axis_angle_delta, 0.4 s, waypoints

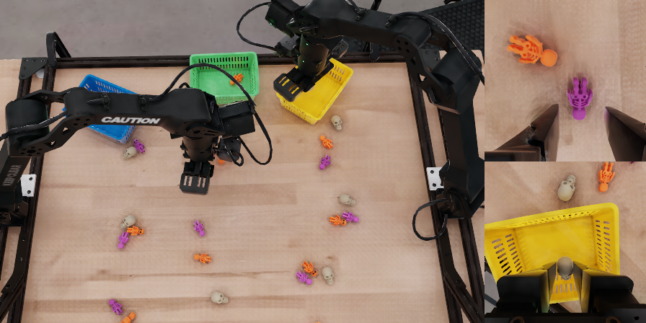R 274 -172 57, -1 -1 -100, -70 72 -1, 19. L 98 61 37, -1 0 -100, -99 14 1, 26. Camera -271 -28 1006, 36 0 -93, -2 -100 -1

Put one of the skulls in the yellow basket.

right position: 0.0 0.0 -0.8; rotation: 0.33 -0.85 -0.42 0.4; gripper: 0.0
left position: 0.0 0.0 -0.6; rotation: 0.26 0.30 0.92 0.4; gripper: 2.7
